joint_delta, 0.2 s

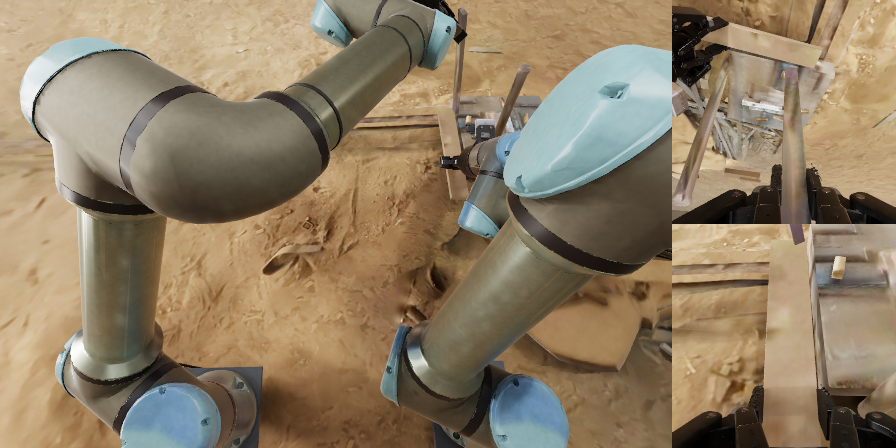R joints 64 -66 133 -185 -78 159, 559 -311 65, 50 -1 -87, -2 -100 0, 45. L joints 56 -51 65 -141 -124 31, 704 -244 338, 11 -73 -67, 98 21 -7, 22. Camera 72 23 809, 40 -2 -92, -2 -100 1

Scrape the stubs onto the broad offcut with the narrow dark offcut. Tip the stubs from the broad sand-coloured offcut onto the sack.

R500501499500501500459 L477523493461509517479
